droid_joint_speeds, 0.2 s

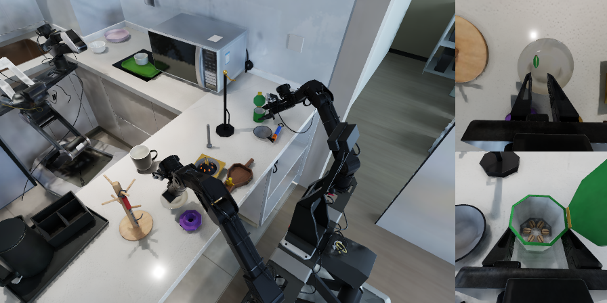R joints -28 143 -90 -3 54 -46, 520 -447 29, 68 56 -47, 64 -77 -1, 63. L joints -13 135 -105 29 6 -12, 514 232 59, 47 0 -88, 1 -100 0, 25. Camera -49 611 996, 41 -55 -73, -80 -60 1

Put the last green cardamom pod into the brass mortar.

[0.00, 0.00, 0.00, 0.00, 0.00, 0.00, 0.79, 0.00, 0.00, -0.01, 0.01, 0.00, 0.00, 0.74]
